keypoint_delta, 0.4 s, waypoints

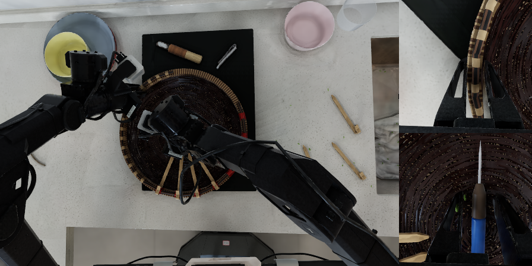R -138 679 44, -46 87 19, 37 0 93, 31. L -217 658 144, 33 88 33, 71 0 -71, 14. Camera 706, -10 99 5, 100 10 0

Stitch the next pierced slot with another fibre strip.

R514444495502499507501500497 L500500500490500510510500490
